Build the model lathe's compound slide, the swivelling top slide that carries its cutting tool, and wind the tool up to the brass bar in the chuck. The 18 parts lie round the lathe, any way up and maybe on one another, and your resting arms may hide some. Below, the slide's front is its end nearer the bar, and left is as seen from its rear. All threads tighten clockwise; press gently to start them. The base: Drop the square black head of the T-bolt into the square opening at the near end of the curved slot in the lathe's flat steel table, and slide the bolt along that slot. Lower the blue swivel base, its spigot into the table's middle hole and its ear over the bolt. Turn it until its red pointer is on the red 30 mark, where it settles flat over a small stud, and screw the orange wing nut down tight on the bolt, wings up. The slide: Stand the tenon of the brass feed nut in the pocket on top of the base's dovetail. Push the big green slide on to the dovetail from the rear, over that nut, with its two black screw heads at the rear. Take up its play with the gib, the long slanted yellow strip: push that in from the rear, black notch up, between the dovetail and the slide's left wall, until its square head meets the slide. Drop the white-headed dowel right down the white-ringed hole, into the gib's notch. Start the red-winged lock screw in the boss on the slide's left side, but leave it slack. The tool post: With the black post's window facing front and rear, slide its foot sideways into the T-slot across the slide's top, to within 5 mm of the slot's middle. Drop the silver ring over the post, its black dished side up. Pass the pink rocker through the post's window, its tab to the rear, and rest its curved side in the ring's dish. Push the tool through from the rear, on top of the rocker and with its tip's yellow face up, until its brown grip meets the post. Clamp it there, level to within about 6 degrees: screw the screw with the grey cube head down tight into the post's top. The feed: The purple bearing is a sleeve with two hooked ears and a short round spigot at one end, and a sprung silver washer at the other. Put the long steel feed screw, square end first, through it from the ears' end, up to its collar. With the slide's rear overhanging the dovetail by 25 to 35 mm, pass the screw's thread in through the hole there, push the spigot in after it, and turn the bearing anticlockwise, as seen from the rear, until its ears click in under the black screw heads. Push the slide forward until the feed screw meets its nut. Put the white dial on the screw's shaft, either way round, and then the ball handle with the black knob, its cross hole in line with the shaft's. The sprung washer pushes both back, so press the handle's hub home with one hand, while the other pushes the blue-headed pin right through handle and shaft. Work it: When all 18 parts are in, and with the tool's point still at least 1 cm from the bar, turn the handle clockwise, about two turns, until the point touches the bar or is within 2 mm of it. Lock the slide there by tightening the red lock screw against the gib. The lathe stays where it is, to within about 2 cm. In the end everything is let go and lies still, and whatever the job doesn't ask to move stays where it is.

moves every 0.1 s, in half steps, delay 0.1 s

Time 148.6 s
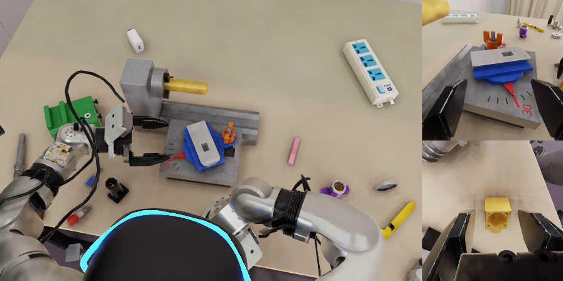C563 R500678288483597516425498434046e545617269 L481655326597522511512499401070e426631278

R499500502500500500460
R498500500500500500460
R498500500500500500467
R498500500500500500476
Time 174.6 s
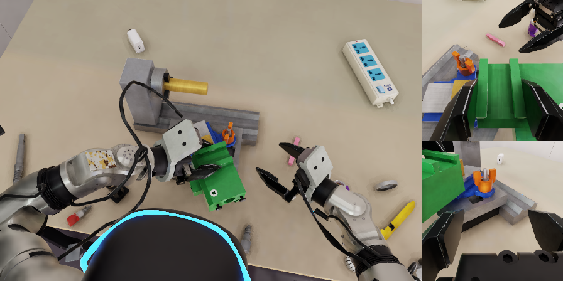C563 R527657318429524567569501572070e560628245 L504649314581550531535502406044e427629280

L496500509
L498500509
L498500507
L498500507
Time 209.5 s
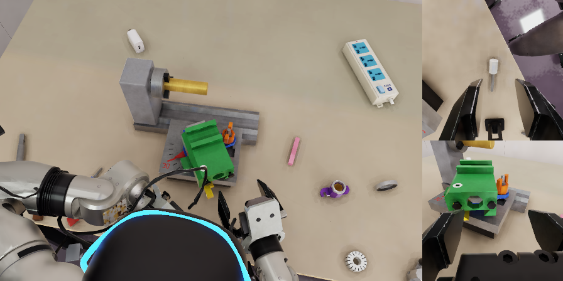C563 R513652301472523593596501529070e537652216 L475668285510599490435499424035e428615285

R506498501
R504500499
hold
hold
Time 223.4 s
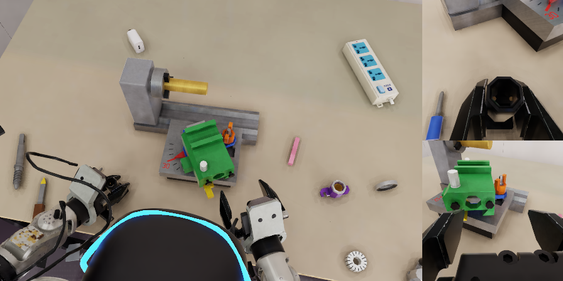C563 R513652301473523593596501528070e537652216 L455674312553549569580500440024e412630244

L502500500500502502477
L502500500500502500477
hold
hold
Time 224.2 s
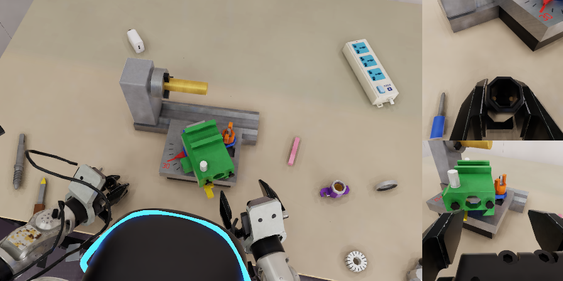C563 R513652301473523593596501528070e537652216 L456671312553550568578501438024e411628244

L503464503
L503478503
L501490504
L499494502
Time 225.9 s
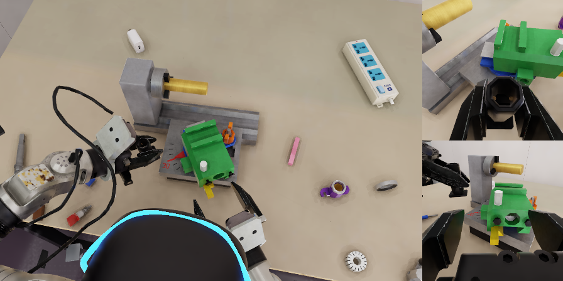C563 R500647297456503590590501544070e535651212 L479646320577545545549504413024e414621265

L557496515487520507490
L525514510492506508490
L507510511498500507490
L494506508
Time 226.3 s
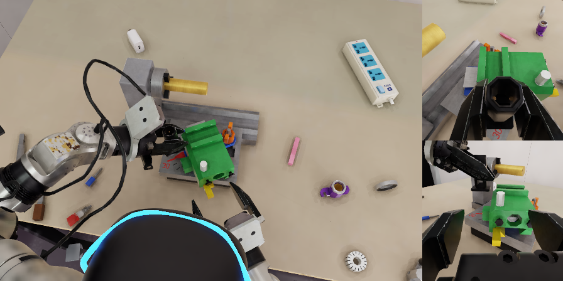C563 R500646296456503590590501544070e535651212 L489644321581550531536499407024e420623276

L498496509
L498496509
L498496509
L499496506
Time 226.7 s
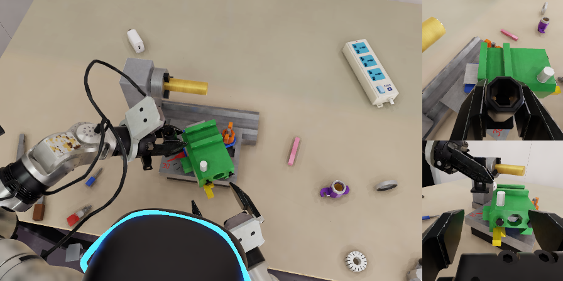C563 R500647296456503590590501544070e535651212 L489645321581550531536499407024e420623276

L501496504
hold
hold
hold
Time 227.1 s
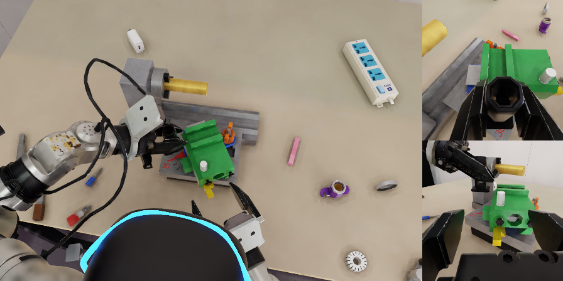C563 R500647296456503590590501544070e535651212 L489644322580550532537500407024e420623276

hold
L509500504500502500490
L516502506499504502490
L514504505
L507508502
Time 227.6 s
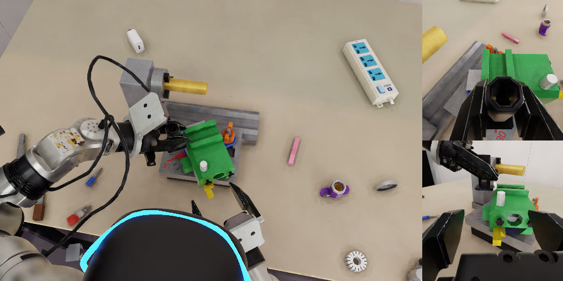C563 R500647296456503590590501544070e535651212 L491644323581550531535501406024e422623278

L507508502
L509504502
L507502502
L507502502
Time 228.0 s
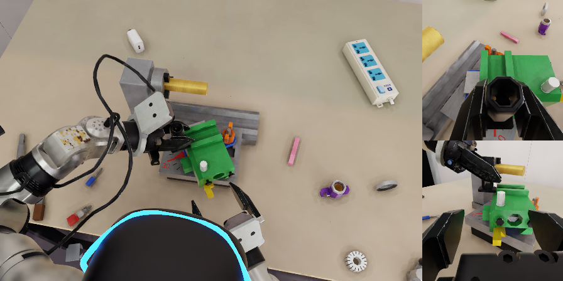C563 R500647296456503590590501544070e535651212 L492644323581551530535500406024e423623279

L509502504
L514500505
L515500505
L511500504
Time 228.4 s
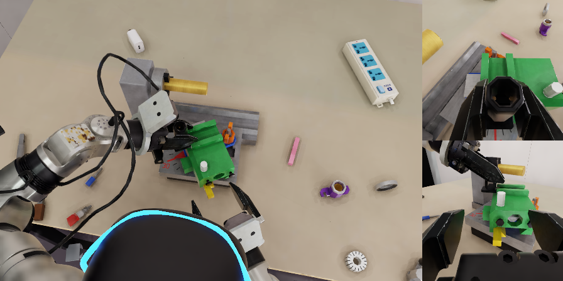C563 R500647296456503590590501544070e535651212 L494645324580551530535500406024e425624280

L506500501
hold
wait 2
L511500502
L518500506
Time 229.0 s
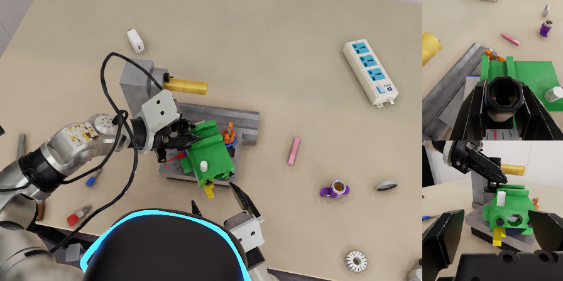C563 R500647296456503590590501544070e535651212 L495645325580551530535500406024e426624282

L523500509
L525500510
L523498509502500500490
L525498509
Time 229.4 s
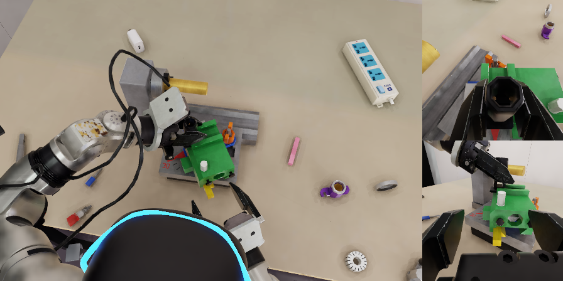C563 R500647296456503590590501544070e535651212 L498645326580553530535500406024e428625283

L525498510
L529498510503498495490
L500500500500500500490
L500500500500500500490
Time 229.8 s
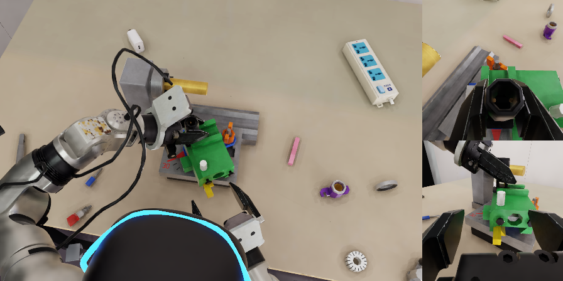C563 R500647296456503590590501544070e535651212 L500645327580552530535501406024e429625284

L485500495
hold
hold
hold
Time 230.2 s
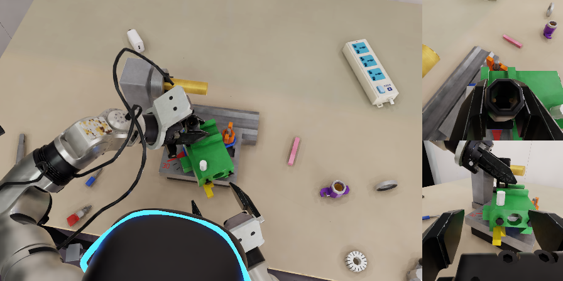C563 R500647296456503590590501544070e535651212 L499645327579553530535502406024e429625284

L497498497
L493498496498496500490
L495498495
L497498497
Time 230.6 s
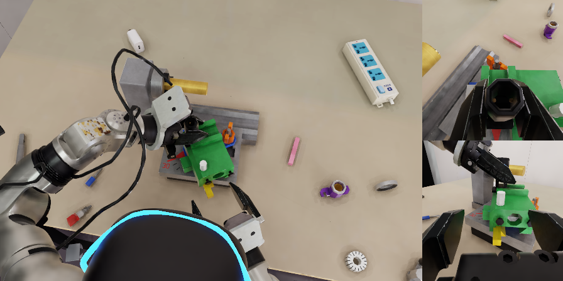C563 R500647296456503590590501544070e535651212 L498645326578554532537501407024e429625284

hold
hold
hold
L508498500
L515498503
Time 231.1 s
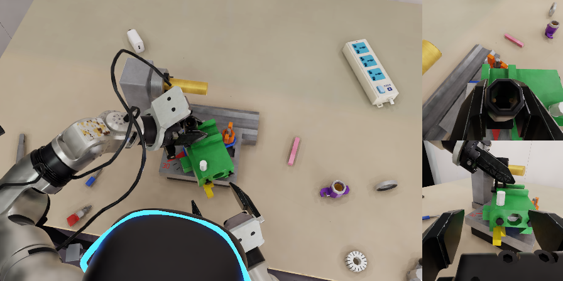C563 R500647296456503590590501544070e535651212 L498645326578554532537501407024e429625284

L520498506
L520498506500502498490
L522498505
L524498507
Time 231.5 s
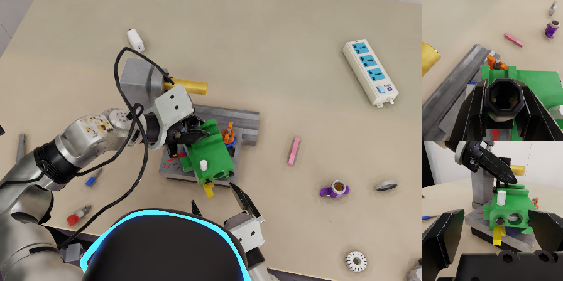C563 R500647296456503590590501544070e535651212 L499645327577555531537500407024e430624285

L530496507503504495490
L532496507503504495490
L528498504
L517498502
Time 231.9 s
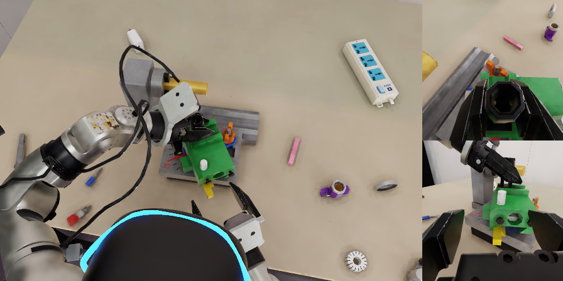C563 R500647296456503590590501544070e535651212 L502645328578555530537499407024e432624286

L512498499
L512498499
L512498499
L510498500
L510498498
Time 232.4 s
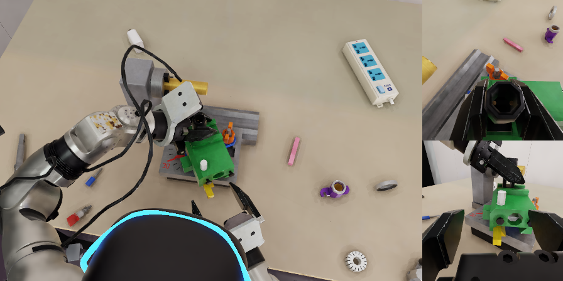C563 R500647296456503590590501544070e535651212 L503645328578554531537499407024e433625287

L510498498
L506498499
hold
hold
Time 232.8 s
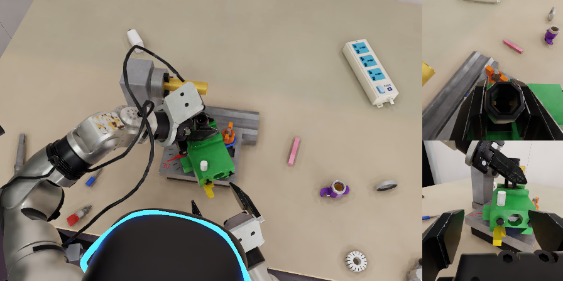C563 R500647296456503590590501544070e535651212 L504645328579553531536500407024e434625287

hold
L504498499500498500490
L506498501
L506498501
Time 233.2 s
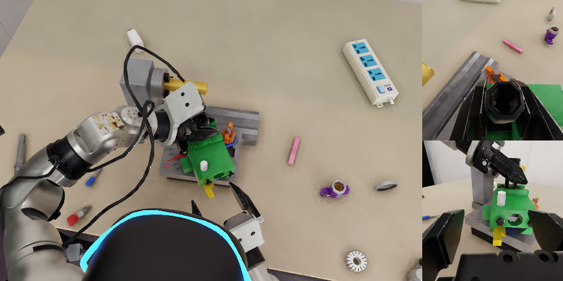C563 R500647296456503590590501544070e535651212 L504645328578553531537501407024e434625287

hold
hold
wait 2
L500498498500498500514
L500498498500498500512
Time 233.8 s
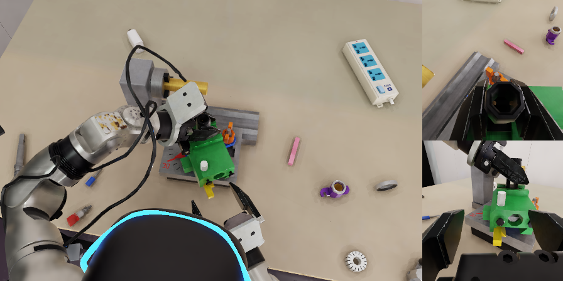C563 R500647296456503590590501544070e535651212 L504645328578554532537501407024e434625287

L500498498500500500510
L495504503
L495506503
L495506503
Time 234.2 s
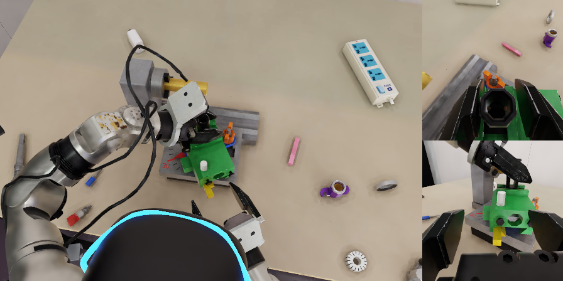C563 R500647296456503590590501544070e535651212 L505644328579553531536500407035e434625287

L473492492
L451478483
L434482466500496498494
L436496458499496496494
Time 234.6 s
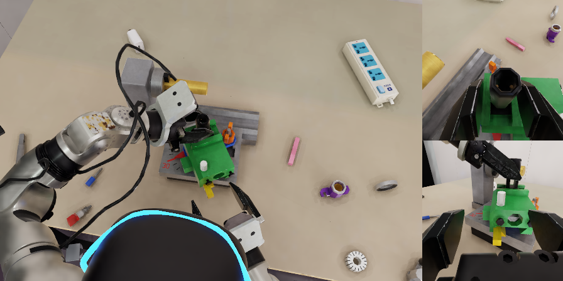C563 R500647296456503590590501544070e535651212 L499642327577554533539502408034e430624285

L447502459499496496500
L452502462502494493500
L448510461502494493500
L441514461504492493500
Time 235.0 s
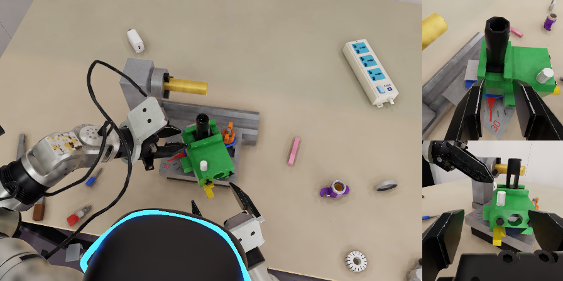C563 R500647296456503590590501544070e535651212 L485647319575555536544499410029e419622274

L461500472506496492500
L461498472506496492500
L452506470507494494500
L436516466505490497500
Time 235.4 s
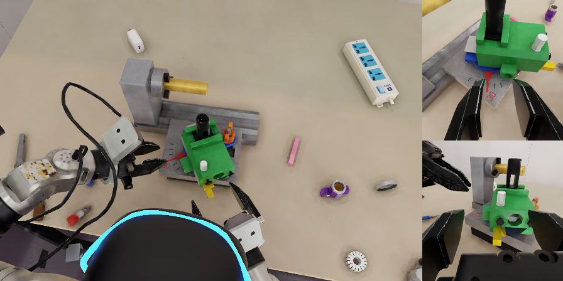C563 R500647296456503590590501544070e535651212 L477649314575554539547498412029e413620263

L456498480509494496500
L457496482512494497500
L449506475510494498500
L434520464506492499500
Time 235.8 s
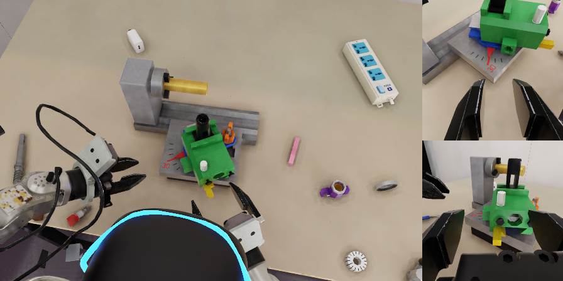C563 R500647296456503590590501544070e535651212 L468652308573552544553497415029e409618251

L449508477508496500500
L447512476507494502500
L441520469504494501500
L429530459500490500500
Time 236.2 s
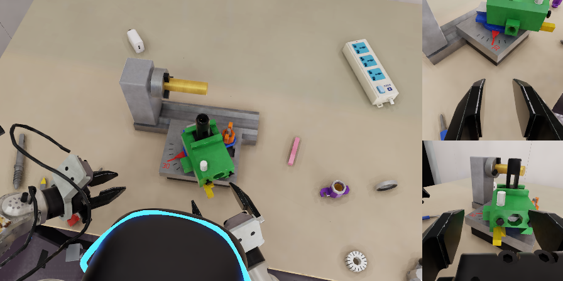C563 R500647296456503590590501544070e535651212 L456656302572549549557498418029e409619239

L446524470500494502500
L447524467500494502500
L441528461500492502500
L427534454498490500500
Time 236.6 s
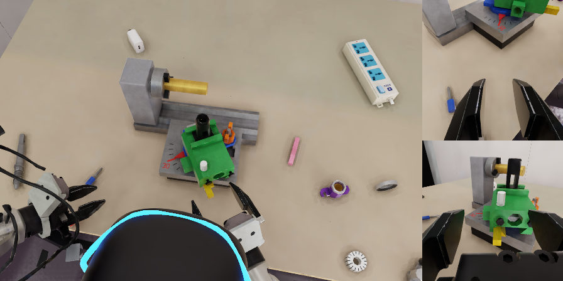C563 R500647296456503590590501544070e535651212 L448658298570548553561499421029e411620231

L444528462498494500500
L444528462496494501500
L443530458496492501500
L440532455494490501500
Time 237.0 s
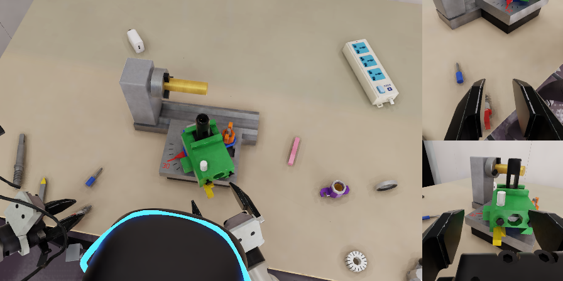C563 R500647296456503590590501544070e535651212 L438662293568546557564500424029e414622225

L449528459494492501500
L463522466494496501500
L468520471494496501500
L473518474
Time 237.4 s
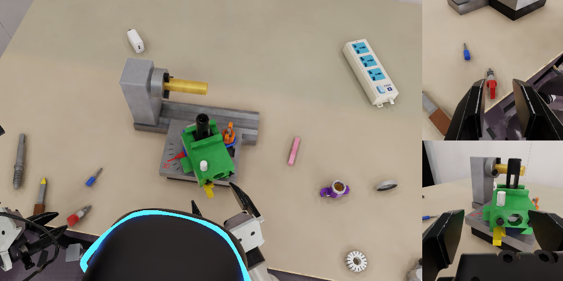C563 R500647296456503590590501544070e535651212 L430665288565546560568500426029e415624223

L475516473494496501500
L480514476496496501500
L482514477e508508492
L482514477
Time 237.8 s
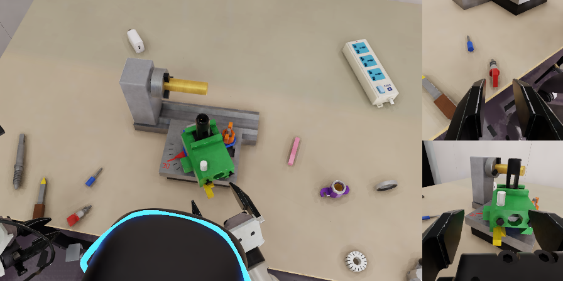C563 R500647296456503590590501544070e535651212 L427667286565546561569499428029e416625222

L480512478494498501500
L480512478494498501500
L487510480494498501500
L492508483
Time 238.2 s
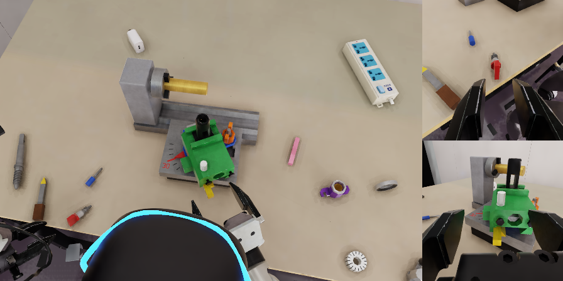C563 R500647296456503590590501544070e535651212 L425668285564546561569499428029e417627222

L494506485
L494506485
L495506487
L497506486
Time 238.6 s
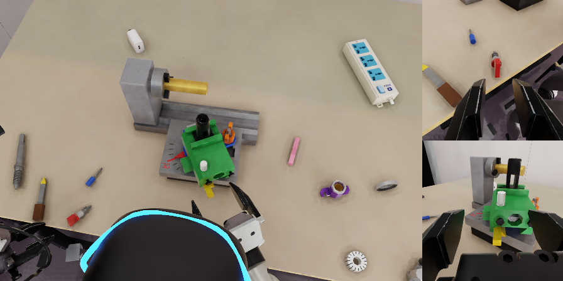C563 R500647296456503590590501544070e535651212 L424668285564546561569499428029e417627222

L497504488
L498502492
hold
hold
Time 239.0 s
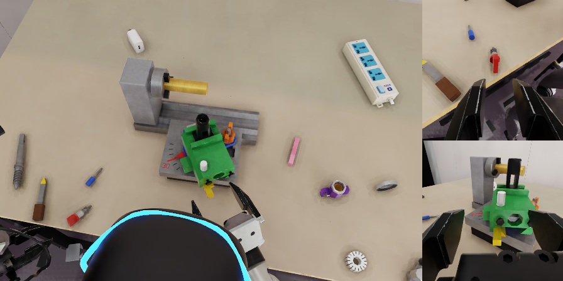C563 R500647296456503590590501544070e535651212 L424669283564548561570498428029e417627222

hold
L513514513500494502500
L525526527501488504500
L532532531501488504500
L529530528499492504500
